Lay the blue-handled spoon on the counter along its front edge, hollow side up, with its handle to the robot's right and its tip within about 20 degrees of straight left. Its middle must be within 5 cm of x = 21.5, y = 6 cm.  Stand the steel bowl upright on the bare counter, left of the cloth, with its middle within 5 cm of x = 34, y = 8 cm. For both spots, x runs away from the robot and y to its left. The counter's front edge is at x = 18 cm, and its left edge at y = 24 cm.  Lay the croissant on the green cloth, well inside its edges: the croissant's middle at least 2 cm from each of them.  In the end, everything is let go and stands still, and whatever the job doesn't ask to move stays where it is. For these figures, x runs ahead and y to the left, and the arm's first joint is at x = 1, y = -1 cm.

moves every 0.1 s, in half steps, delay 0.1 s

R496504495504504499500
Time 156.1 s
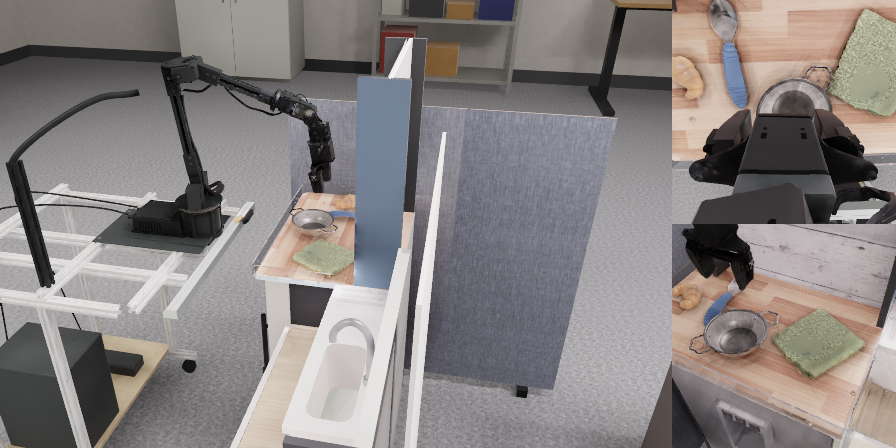C528 R494636551514599496525500597056

R494502494508508497500
R481512483514514497494
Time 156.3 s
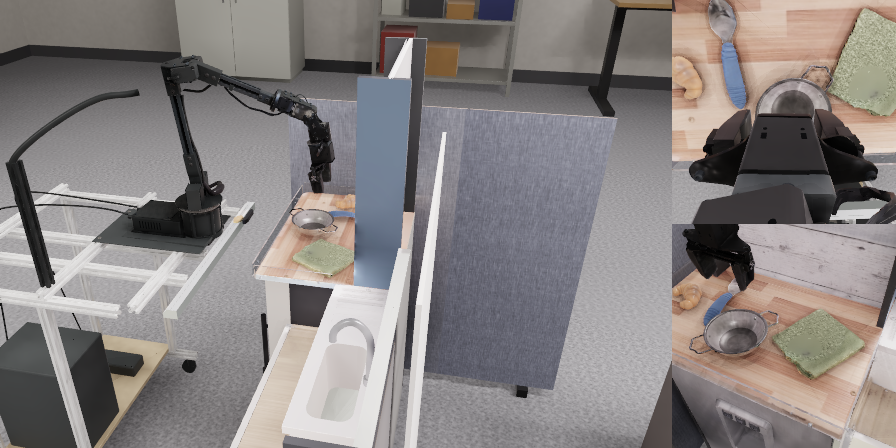C528 R494636550514599497526499597056

R474518475519520495494
R466520465524528496490
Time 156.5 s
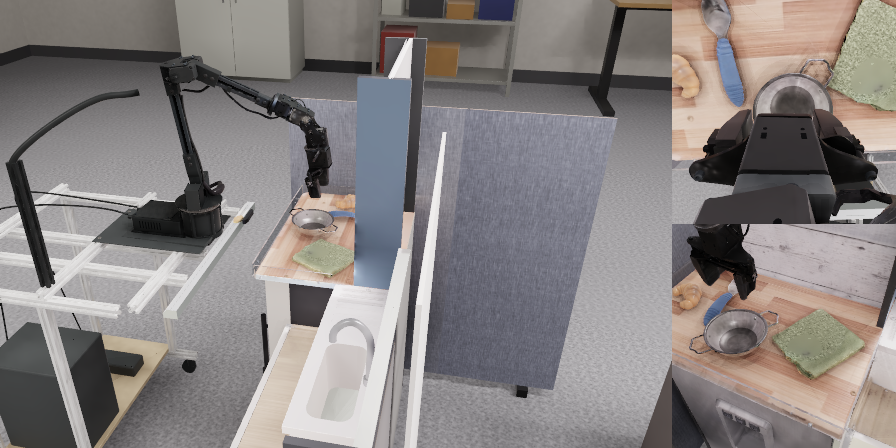C528 R491639548514599504532492594051

R466520464526530497493
R465522462526530497491
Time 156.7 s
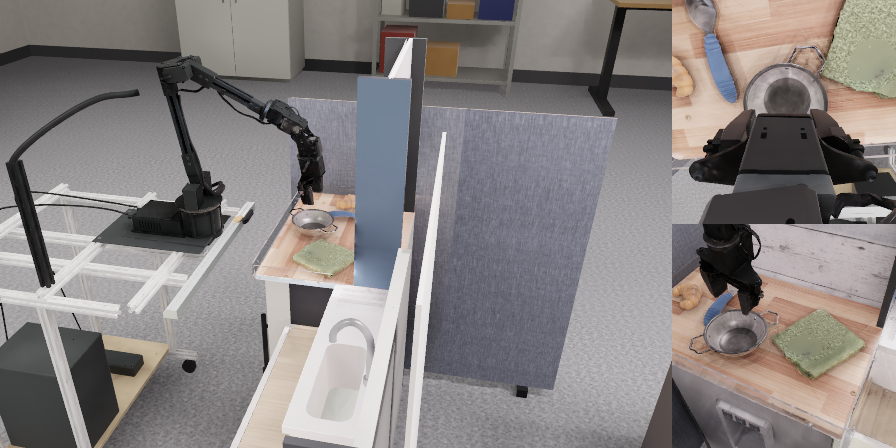C528 R488641546515598510538485591047

R467520463523528498494
R479510471515522499500
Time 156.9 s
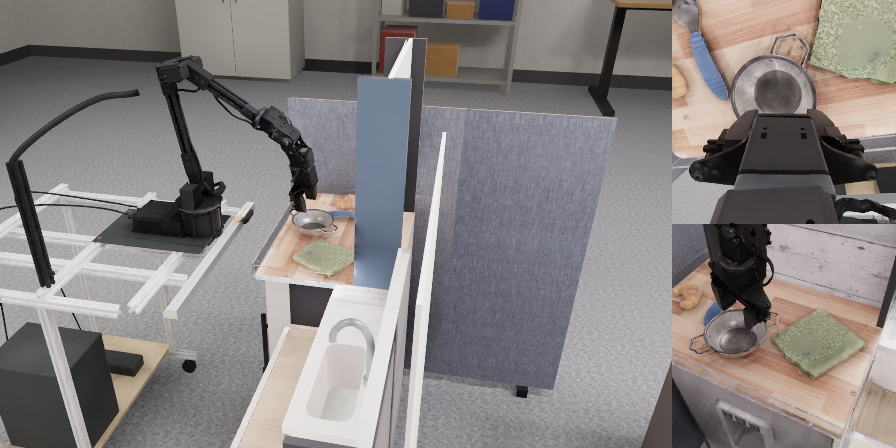C528 R484644543516597518546477586042

R487512481512518498494
R488516485512514498494
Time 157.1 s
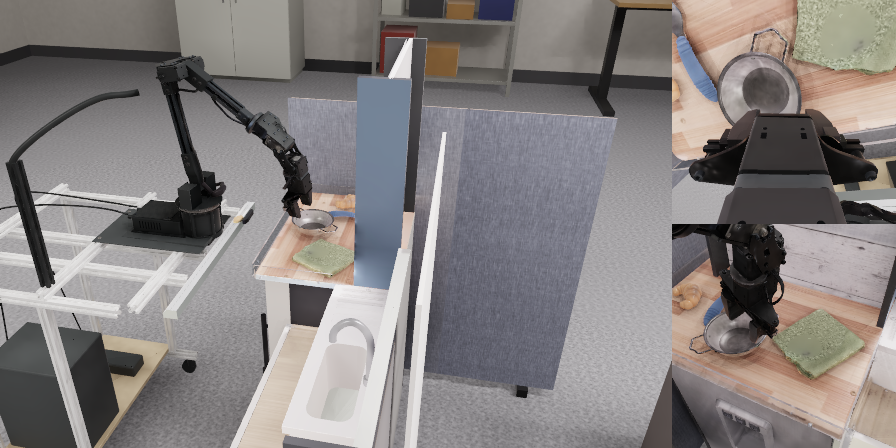C528 R483645541517596521551473581039

R487518488511514500500
R490514489509512501500
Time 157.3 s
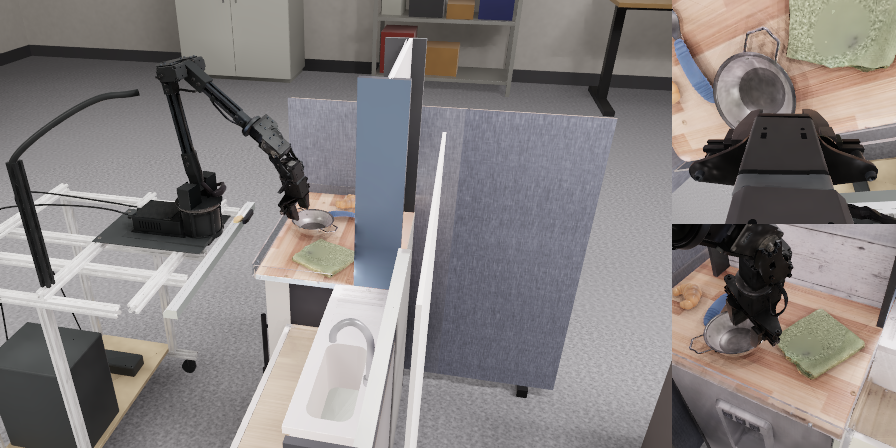C528 R481647540519595524554469578035

R493510492506508500500
R499510498504506499500
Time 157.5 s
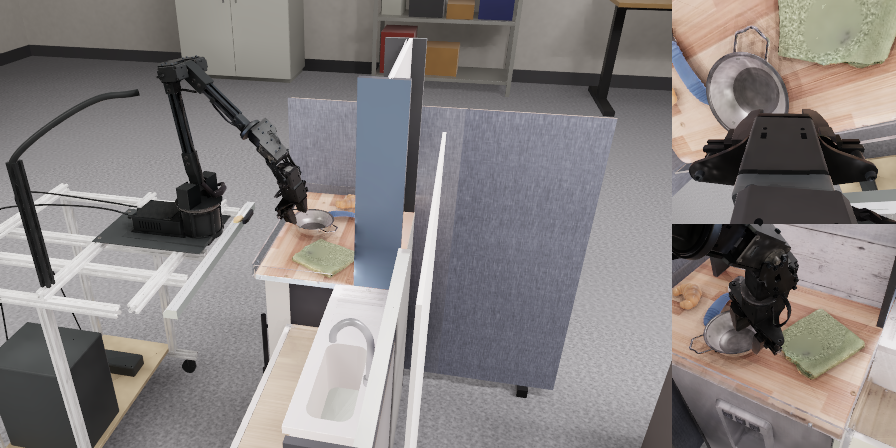C528 R480648539519595526556468576035

R503512501
R503514503
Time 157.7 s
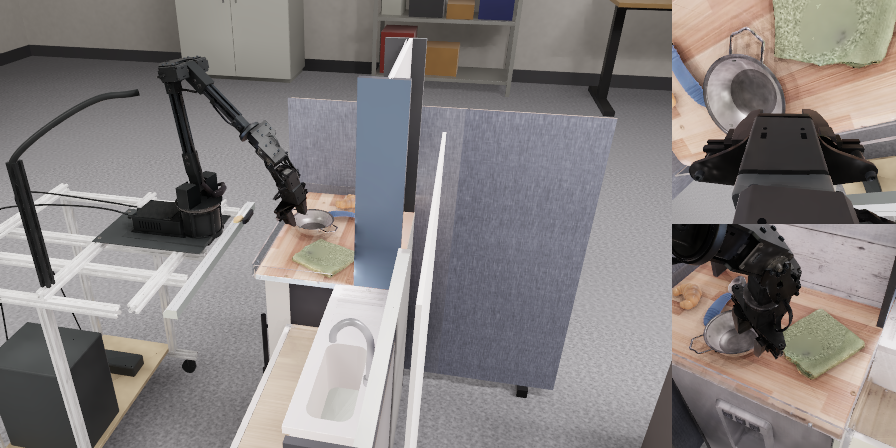C528 R480649538520594526557467575035

R502514506
R502510506
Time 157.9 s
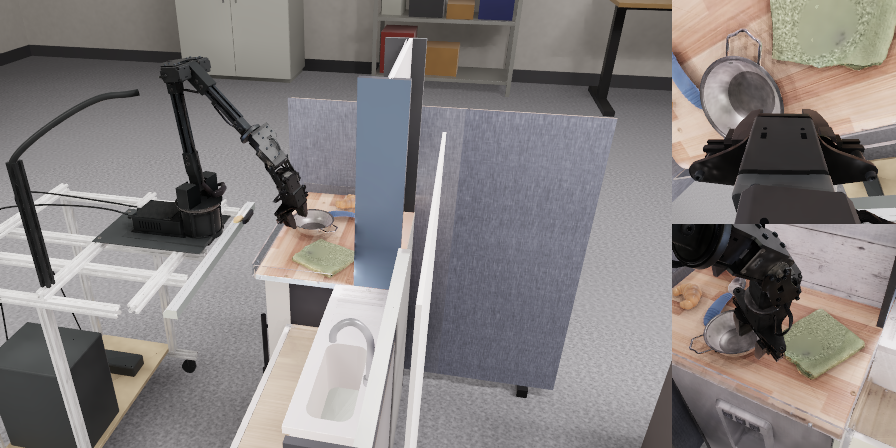C528 R480651538520594526558467575035

R501504504
hold
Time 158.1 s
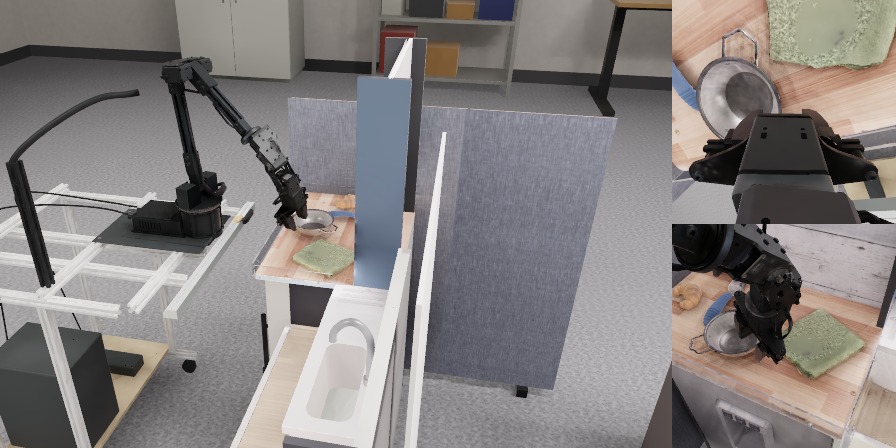C528 R480652538520594526558467574035

hold
hold
hold
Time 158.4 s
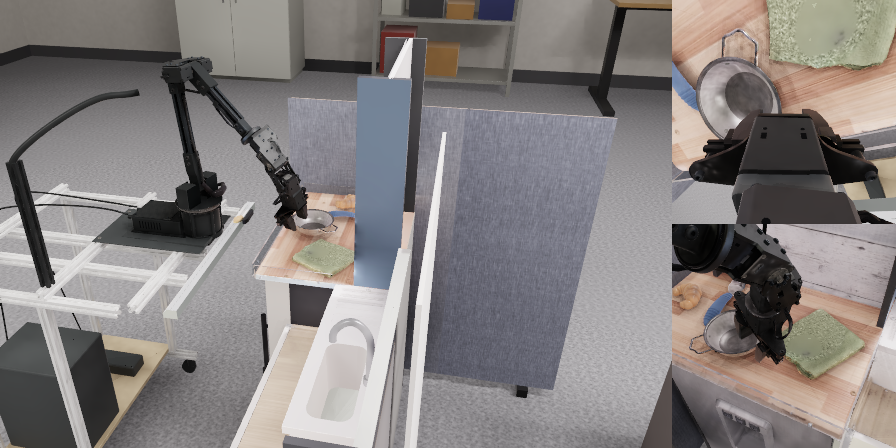C528 R480652538520594526558467574035

hold
hold
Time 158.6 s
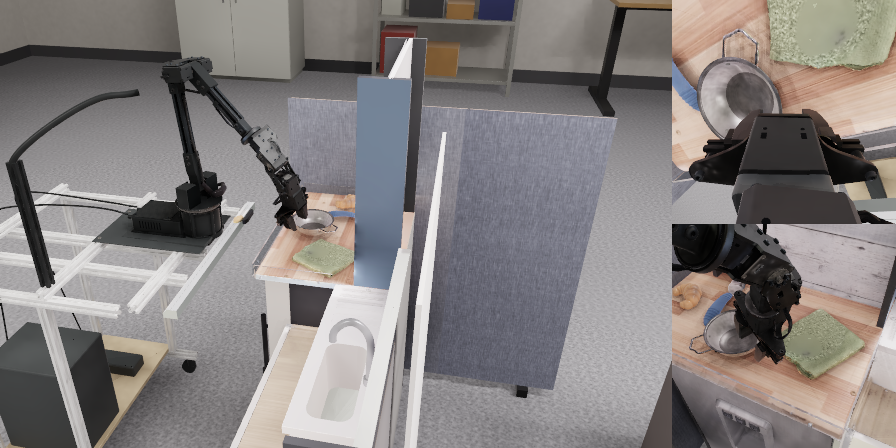C528 R480652538520594526558467574035

R504506505
R505514507
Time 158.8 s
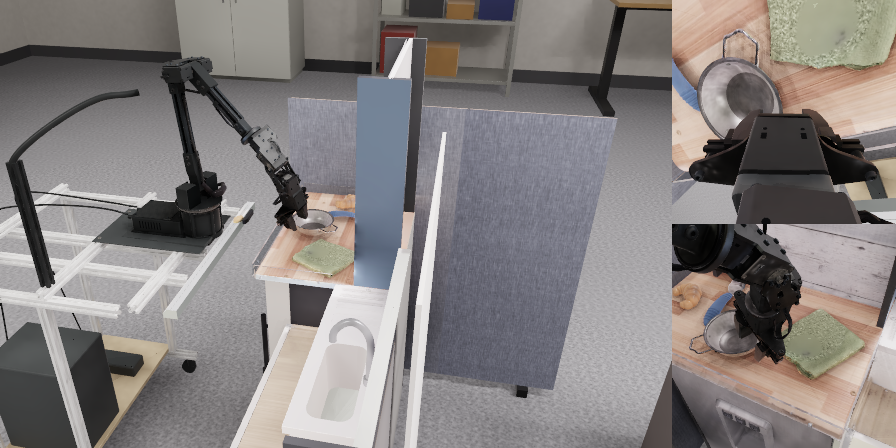C528 R481652538521594526559466574035

R506526511
R507534514
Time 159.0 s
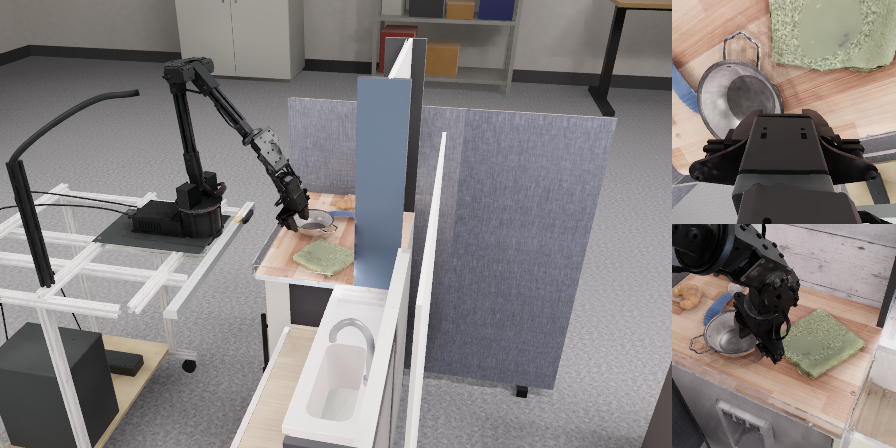C528 R482653539521594526558466574035

R505528513503500503491
R502520510503498503491
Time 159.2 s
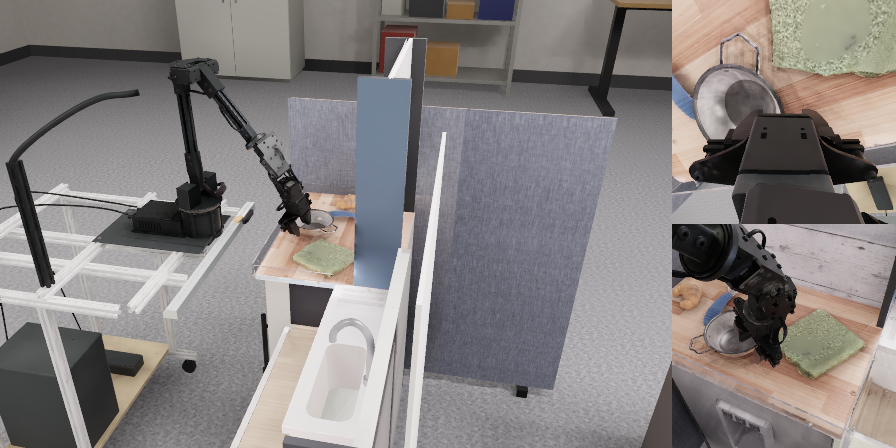C528 R482657540521594527559466574033

R501510502501500502470
R500504500500500500474
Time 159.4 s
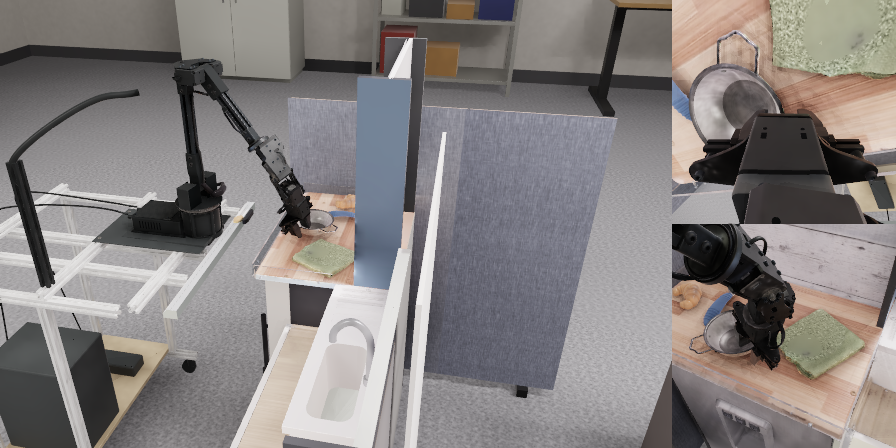C528 R483658541521594527558466574020

R500500500500500500487
hold
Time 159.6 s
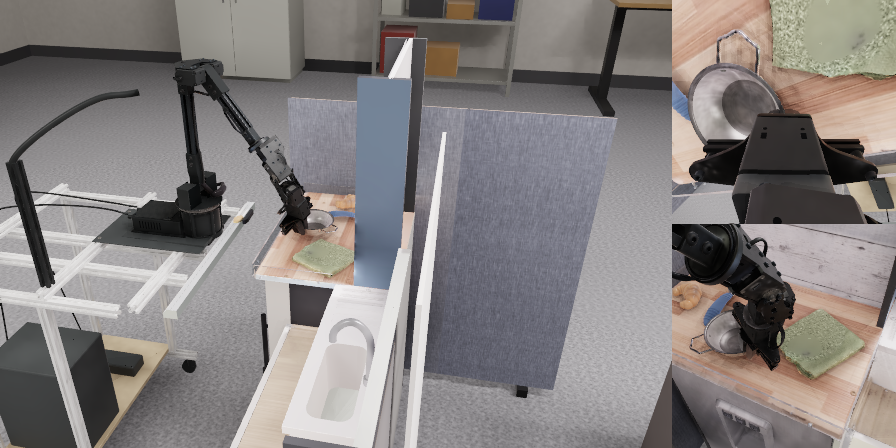C528 R483658541521594527558466574005

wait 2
R500488500
R500476500
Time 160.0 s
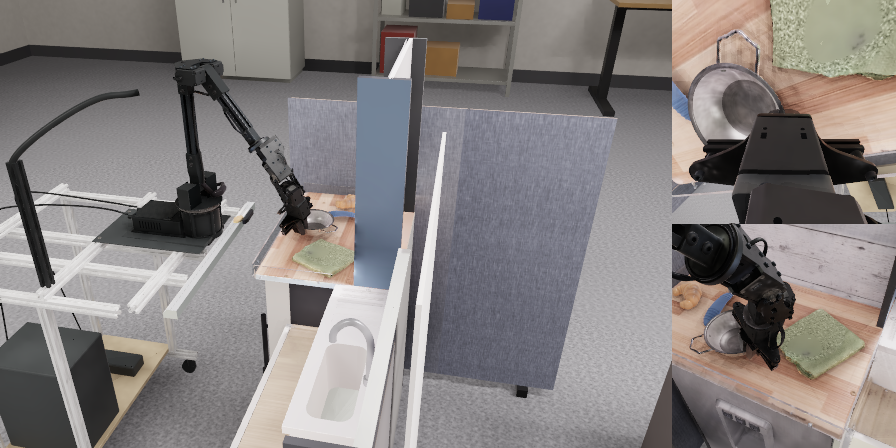C528 R483658541521594527559466573005

R506450498500498500496
R512426498497492499496
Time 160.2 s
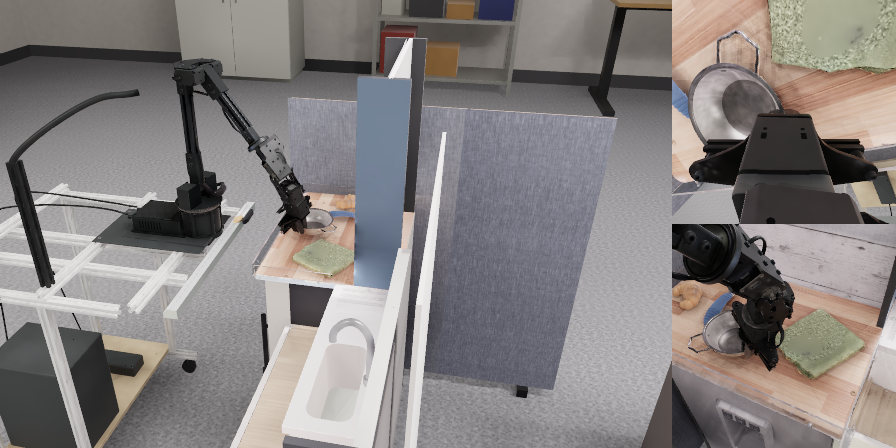C528 R481657542518594529560466572005

R523438494495490493496
R525462493495488493496
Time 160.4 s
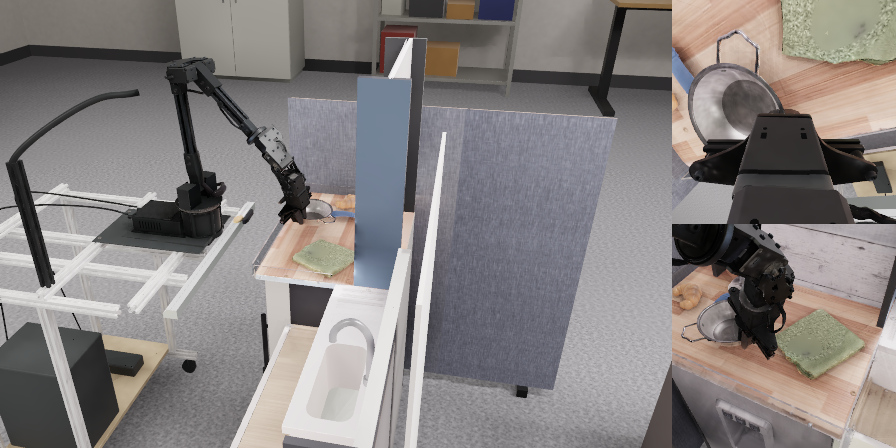C528 R483651542518594529559466574005

R515482495497492497496
R508490497
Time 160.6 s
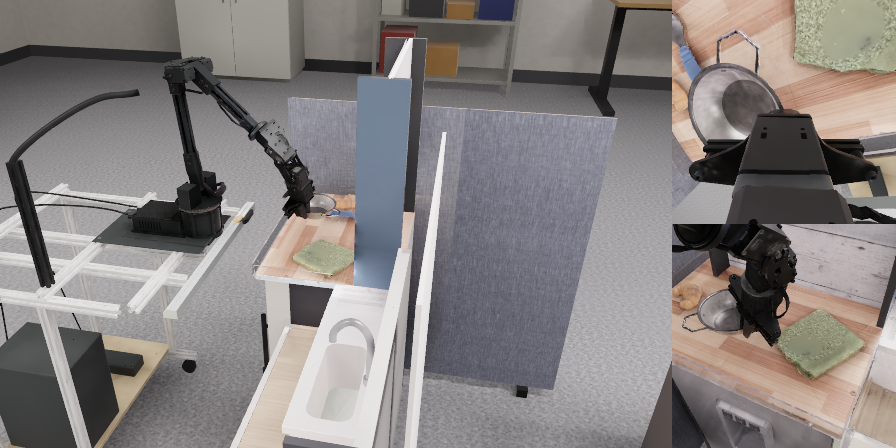C528 R484648541518594529556466575005

R503494497
R503494497
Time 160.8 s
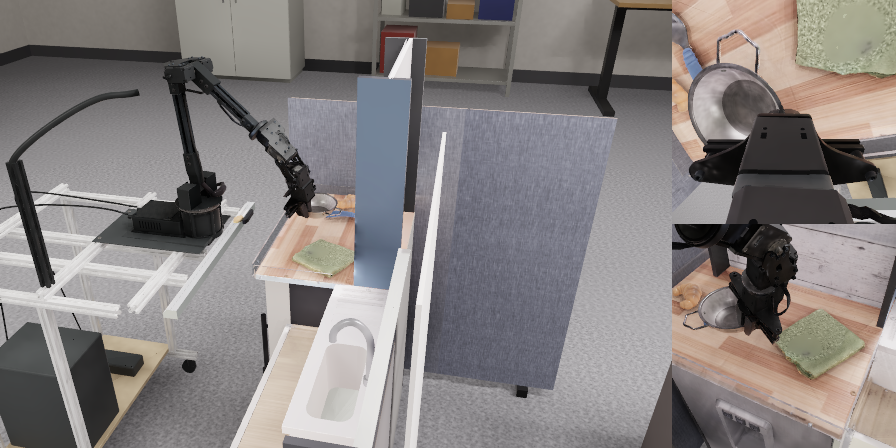C528 R485648541519594529556466576005

R504492499
R503492497
R504494499
hold
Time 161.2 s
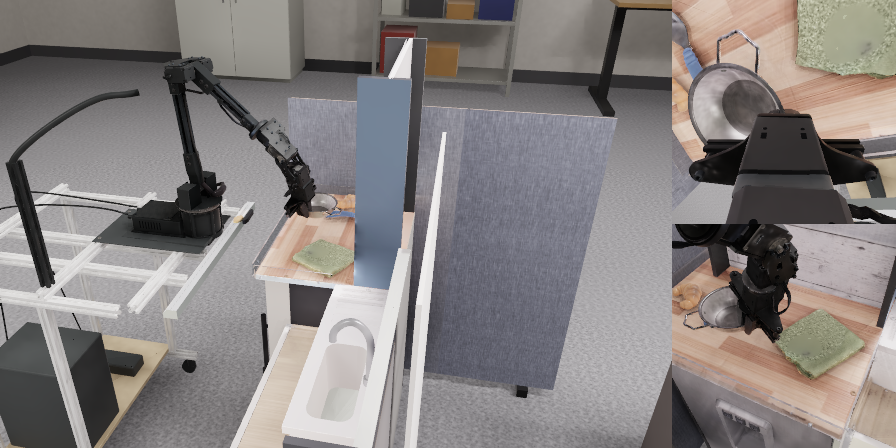C528 R485648541519594529555466576005

hold
hold
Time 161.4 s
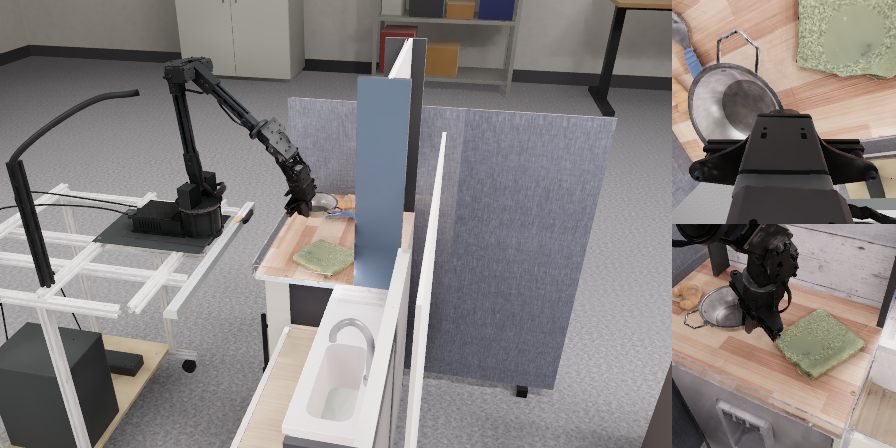C528 R485647541519594528555466576005

hold
R508500497500496500496
R513502495500492500496
R531506491498482501496
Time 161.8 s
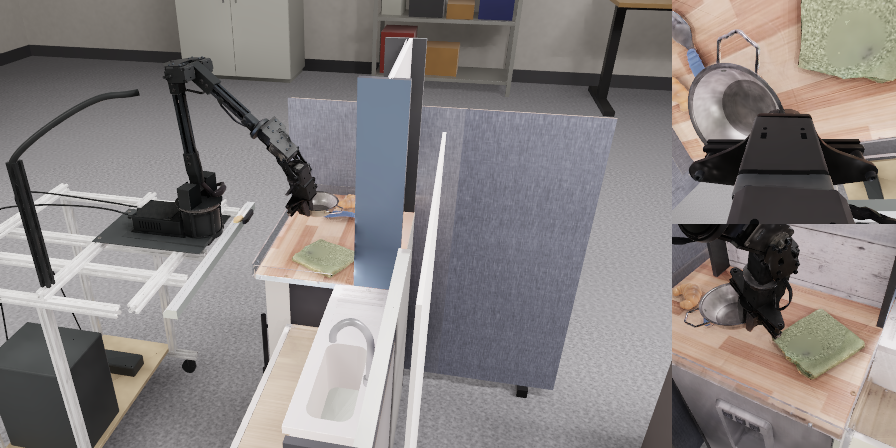C528 R486647541519594528553466577005

R545510488499474503496
R555514487501468504496
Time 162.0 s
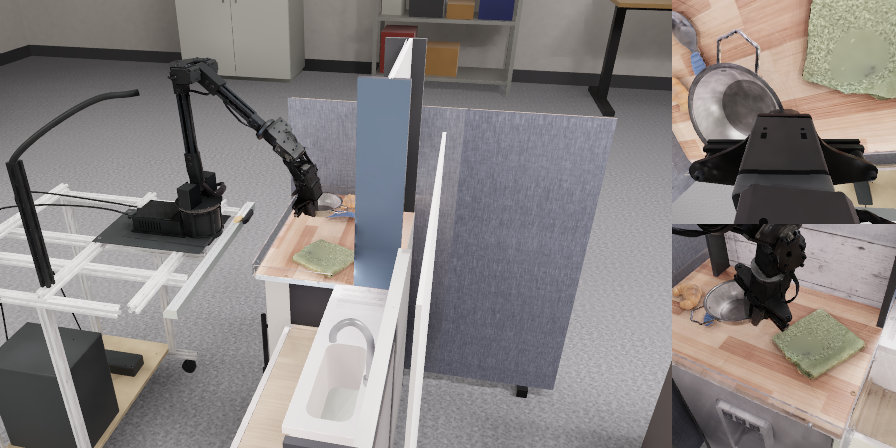C528 R490647539517594529547466582005

R558516483501466504496
R560516483501466504496
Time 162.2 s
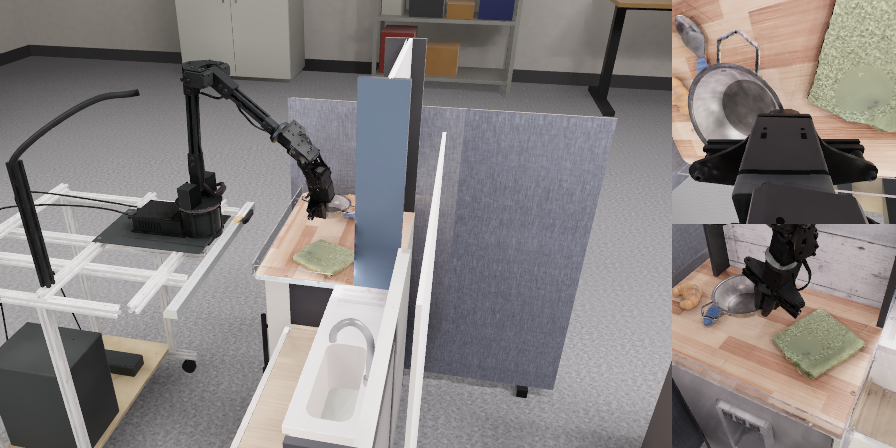C528 R496647538513594531536466587005

R560516483501464502496
R557520486501466502496
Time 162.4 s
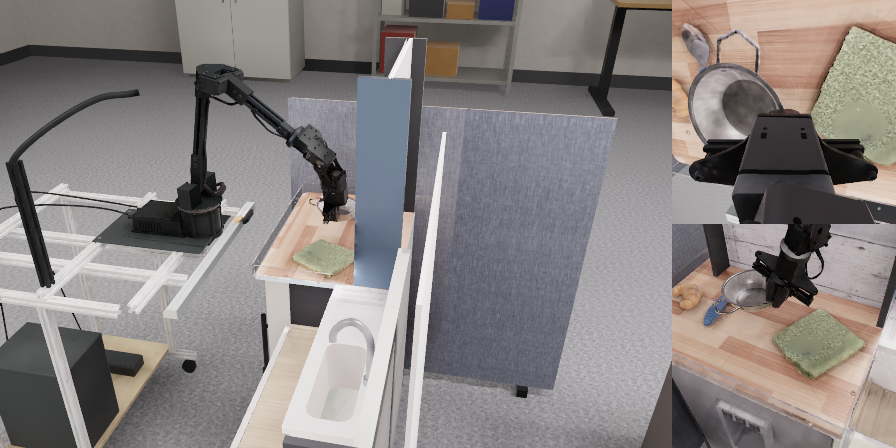C528 R503648535508594533521467592005

R547522489503472503496
R534520494503480503496
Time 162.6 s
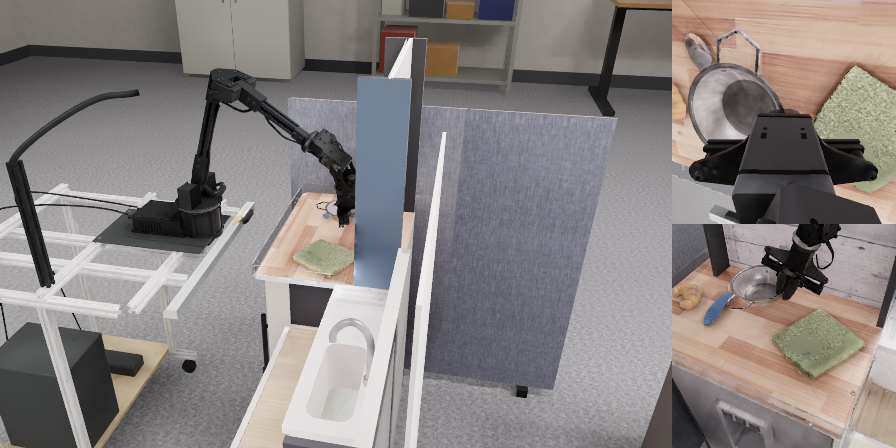C528 R508650534503594534511466593005

R519526500501490502496
R506530506
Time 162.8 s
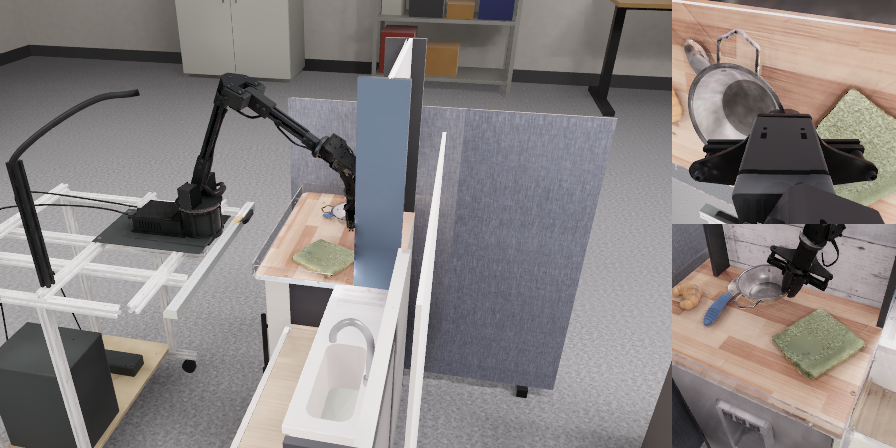C528 R511652534501594535507465594005

R503528509
R503522508500498500496
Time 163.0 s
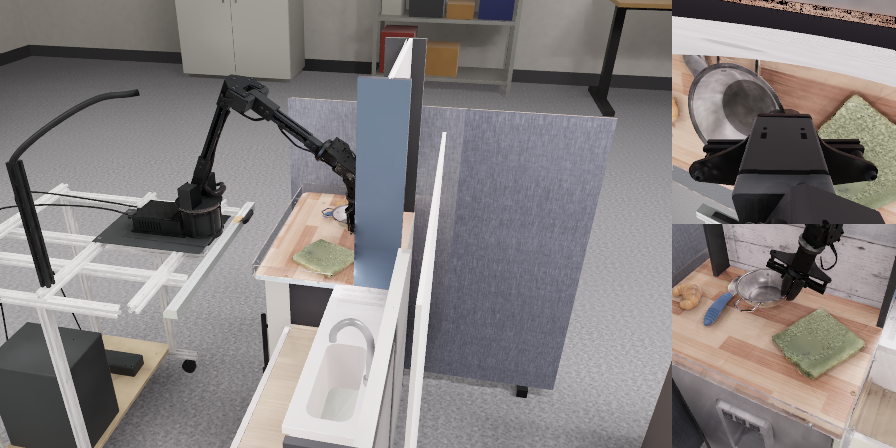C528 R511653534500594535507465594005

R502520506
R502520506
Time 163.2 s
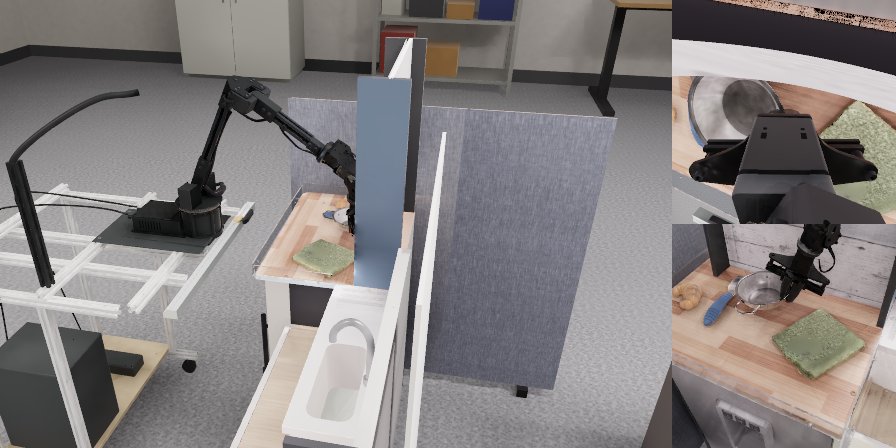C528 R511655535500594534505466594005

R500520506
R498520507
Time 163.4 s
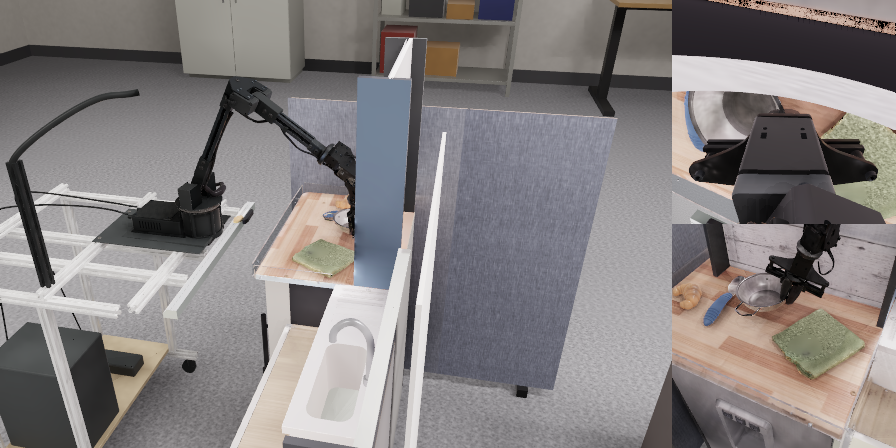C528 R512656535500594534505466594005

R498518507
R498514505503500501524
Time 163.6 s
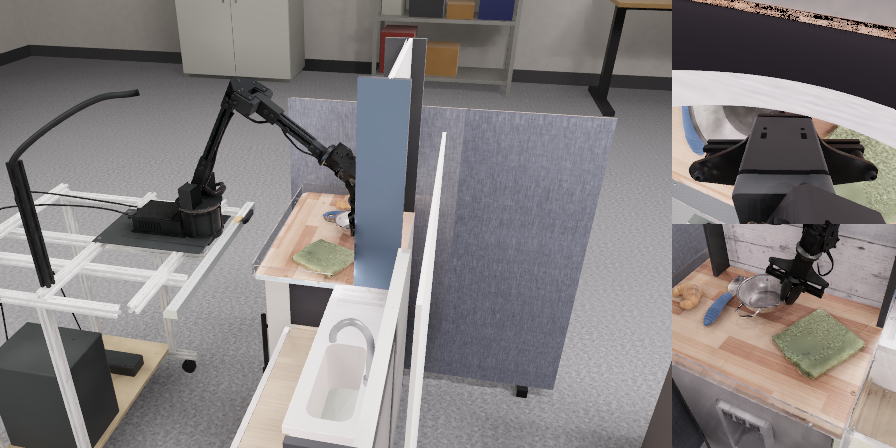C528 R512657535501594533505467594005

R497508503503500501524
R497508503503502501517
